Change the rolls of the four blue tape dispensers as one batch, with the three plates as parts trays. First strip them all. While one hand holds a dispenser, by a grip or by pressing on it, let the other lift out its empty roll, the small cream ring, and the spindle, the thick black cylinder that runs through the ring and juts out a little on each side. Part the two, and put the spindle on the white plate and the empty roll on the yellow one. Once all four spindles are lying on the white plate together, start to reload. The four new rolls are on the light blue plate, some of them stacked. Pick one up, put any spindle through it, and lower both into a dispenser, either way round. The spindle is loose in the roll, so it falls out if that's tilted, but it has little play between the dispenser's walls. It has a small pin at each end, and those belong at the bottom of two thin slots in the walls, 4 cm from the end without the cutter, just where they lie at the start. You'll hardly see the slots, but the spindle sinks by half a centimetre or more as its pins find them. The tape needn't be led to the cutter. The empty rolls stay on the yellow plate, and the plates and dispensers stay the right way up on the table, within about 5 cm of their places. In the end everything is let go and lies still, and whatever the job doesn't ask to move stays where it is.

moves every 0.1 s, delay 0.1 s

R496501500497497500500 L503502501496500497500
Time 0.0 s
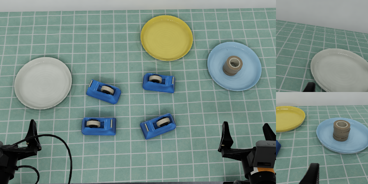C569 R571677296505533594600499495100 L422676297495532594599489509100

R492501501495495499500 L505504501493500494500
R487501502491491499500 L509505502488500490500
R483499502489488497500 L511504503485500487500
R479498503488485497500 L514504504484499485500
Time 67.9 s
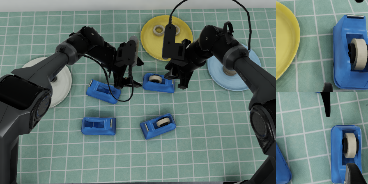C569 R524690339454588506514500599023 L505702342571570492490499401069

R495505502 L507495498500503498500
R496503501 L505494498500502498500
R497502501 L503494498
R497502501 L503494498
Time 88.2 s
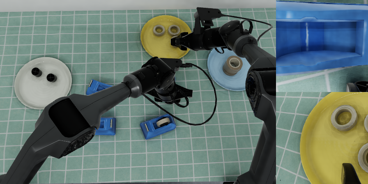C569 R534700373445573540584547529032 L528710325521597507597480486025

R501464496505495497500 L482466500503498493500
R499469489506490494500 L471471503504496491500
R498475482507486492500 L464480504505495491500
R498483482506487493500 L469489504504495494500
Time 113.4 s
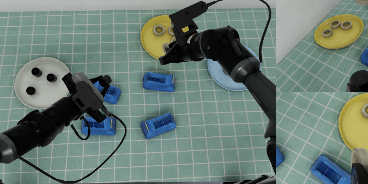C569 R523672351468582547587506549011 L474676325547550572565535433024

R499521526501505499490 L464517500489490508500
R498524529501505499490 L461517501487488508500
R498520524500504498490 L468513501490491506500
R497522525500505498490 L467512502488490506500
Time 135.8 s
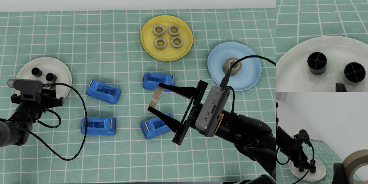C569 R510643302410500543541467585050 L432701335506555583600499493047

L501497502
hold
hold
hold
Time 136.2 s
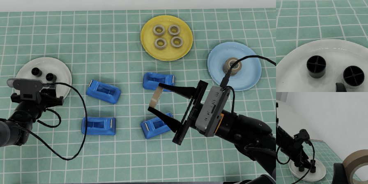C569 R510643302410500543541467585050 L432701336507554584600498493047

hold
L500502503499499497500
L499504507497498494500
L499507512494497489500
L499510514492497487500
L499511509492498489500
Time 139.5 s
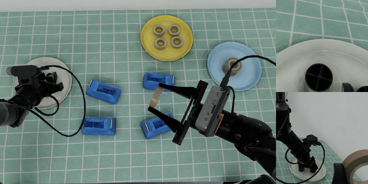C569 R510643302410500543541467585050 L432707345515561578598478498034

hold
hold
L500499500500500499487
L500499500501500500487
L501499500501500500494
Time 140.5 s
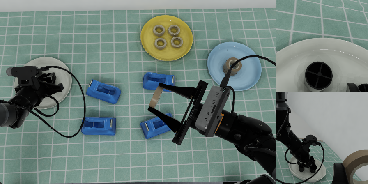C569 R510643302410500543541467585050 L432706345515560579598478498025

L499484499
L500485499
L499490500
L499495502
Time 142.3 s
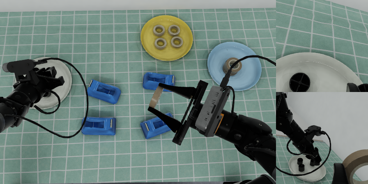C569 R510643302410500543541467585050 L438691342513559580595470506025

L525482481494491484500
L527481481493491482500
L521486486494493486500
L522485486493494485500
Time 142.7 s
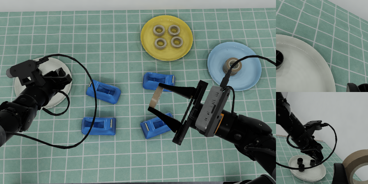C569 R510643302410500543541467585050 L446684337516561577586453519025

L525483485492494483500
L528481483490494480500
L529481483489494478500
L529482482488495478500
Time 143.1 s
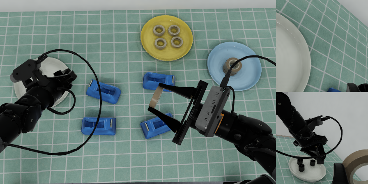C569 R510643302410500543541467585050 L454678332523564573575440528025

L528483483488496479500
L528483483487496479500
L528483483486497479500
L528483483485497479500
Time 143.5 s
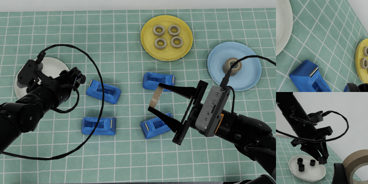C569 R510643302410500543541467585050 L462672328535566566557429541025

L527484483485498479500
L527484484485499480500
L527484484485500480500
L527483484485501481500
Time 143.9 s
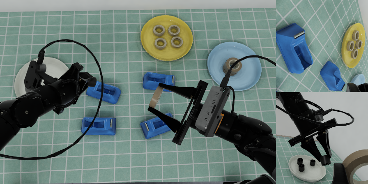C569 R510643302410500543541467585050 L471666323548567557538426555025

L526483484485501481500
L526484484485501481500
L526484484484501481500
L526484484483502481500
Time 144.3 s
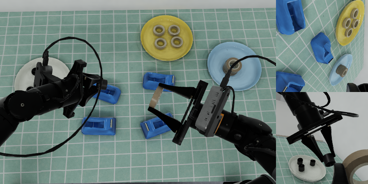C569 R510643302410500543541467585050 L480660318564563545521430568025

L526484484483502481500
L525485485482503482500
L524486486482503482500
L525486485481504482500
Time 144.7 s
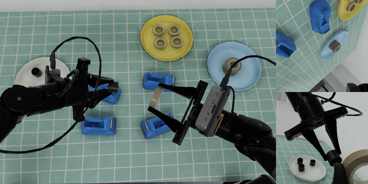C569 R510643302410500543541467585050 L486655314575556535511438578025

L525486485482505482500
L518491489487504488500
L516491491488504489500
L515491492488503489500
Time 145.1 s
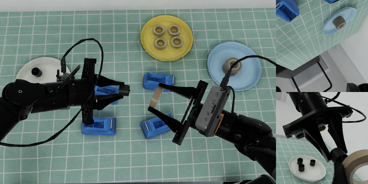C569 R510643302410500543541467585050 L492651311584548524505449586025

L515491492488503489500
L511494494491502492500
L510495495493503493500
L510495494493503494500
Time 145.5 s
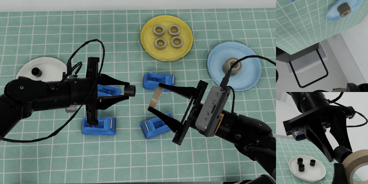C569 R510643302410500543541467585050 L495648309589542519501457590025

L510495494493503493500
L510494494493503493500
L510495494493503493500
L510495493493503493500
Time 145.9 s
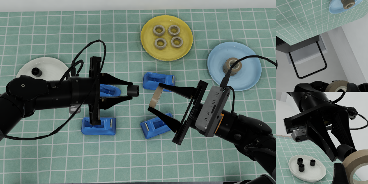C569 R510643302410500543541467585050 L497646308591538515500462593025

L508497495494503495500
L506498496496503497500
L505500497497502498500
L504500497
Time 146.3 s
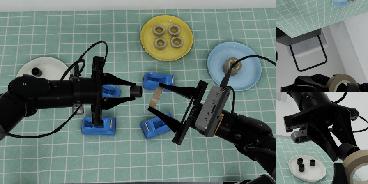C569 R510643302410500543541467585050 L498645308593535513500465594025

L504501497
L503501497
L502501498
L502501498
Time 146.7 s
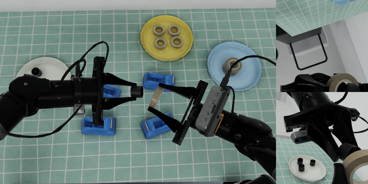C569 R510643302410500543541467585050 L499645307593534512501466594025

hold
hold
hold
hold
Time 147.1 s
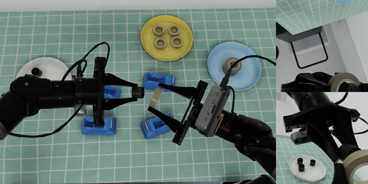C569 R510643302410500543541467585050 L500645307593534511501467594025

R493501501
R487501502
R487502504
R490503506
R492503506
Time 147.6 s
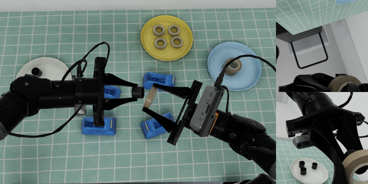C569 R505643302409499542540468586050 L500645307593534511501467594025

R494501508
R496500509
R498500508
R498500508
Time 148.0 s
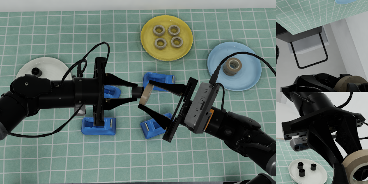C569 R504643304409499542540468586050 L500645307593534511501467594025

R498498508
R498498506
R500498505
R501498505
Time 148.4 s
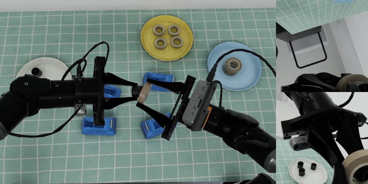C569 R503643305409500542539467586050 L500645307594533512500467594025

R501498505
R501498505
R501498505
R501498504
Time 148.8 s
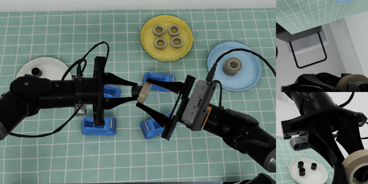C569 R503643305409500541539467586050 L499645307593534512500467594025

R501498504
R501498503
R501498503
R501498502
R501498502
R501498502
R501498502
R501499501
R501499501
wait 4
R499500499 L500500499506503501500
R497501498500500501500 L500500499511504502500
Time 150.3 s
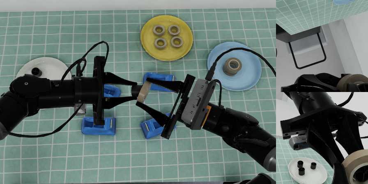C569 R503643305409501542540467586050 L499645308593534513500464593025

R496502497 L500500499514505502500
R496503497501500502500 L500501498514505502500
R495504496 L501502497514506503500
R496504495 L501502497513506502500
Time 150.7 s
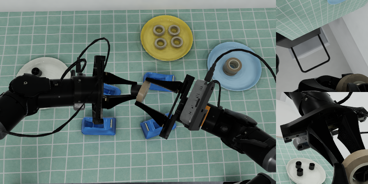C569 R502643305410499543541466585050 L499645308593534514505452587024

R495505495 L501502496515506503500
R495505494500498502500 L501502496516507503500
R495505494 L501502496517507503500
R495506494500498502500 L501502496518507503500
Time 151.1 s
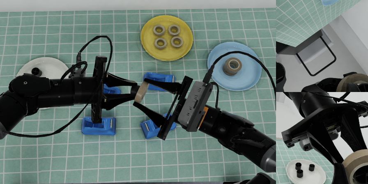C569 R502643305410498544542467585050 L499645308593535515511438577024

R495506494500498502500 L501502496518507503500
R496506494 L501502496517507503500
R496506494500498502500 L501502497517507503500
R496506494500498502500 L501502497517507503500
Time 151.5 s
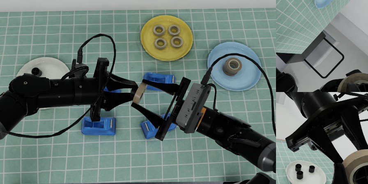C569 R501644305410497543542466584050 L499645308592535515519424562024

R497505494 L501501497511505502500
R498504494 L501501497505503501500
R498504494 L501501497
R498504494 L501501497
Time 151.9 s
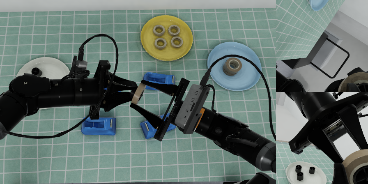C569 R500645305410496544542467584050 L499645308592535516522419554024

R499504494 L501501497
R499504495 L501501498
R499503496
R499502498
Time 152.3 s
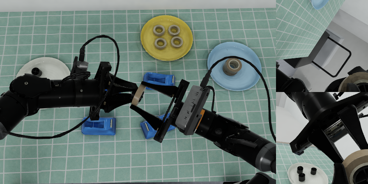C569 R500645304410495543542468585050 L499646307592536514523419553024

R499502498
R499502499
R499502499
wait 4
L499499501500499500517
L499499501500499500517
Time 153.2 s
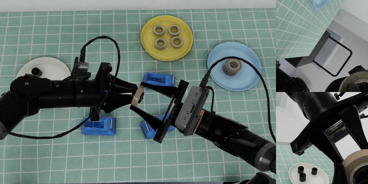C569 R500645304410495543542468585050 L499646306592536513524419554031

L491498506502500501509
L483495511504500502500
L481494513509501506500
L483493514515502510500
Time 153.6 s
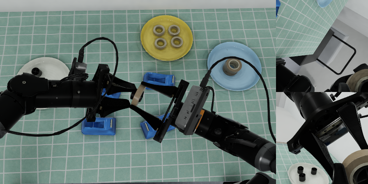C569 R500645304410495543542468585050 L495648306591541511531419550040

R496502502501500500500 L485490512518504512500
R492505505501501500500 L485488512520504513500
R487508510501502500500 L485488511520504514500
R484508513501503501500 L486488511520504514500
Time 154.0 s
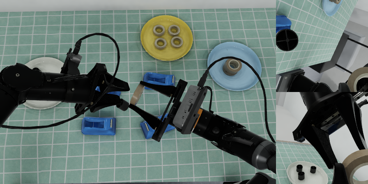C569 R498648306411496544543468584050 L492647307585552510546417533040

R482508514501503501500 L485488511519504514500
R482509514501504501500 L485488512520504514500
R482509514501503501500 L485488512519504514500
R482509514501503501500 L485487511520504514500
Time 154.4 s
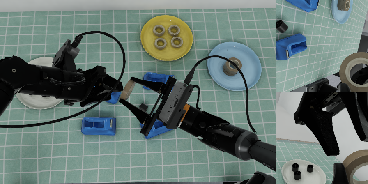C569 R493652311412496548547468582050 L487647308576564514563423513040

R482508514501503502500 L485487511519504514500
R481508513501503502500 L485486511519504514500
R481508513501503502500 L486486511519504514500
R481508513501503501500 L486486511520504514500
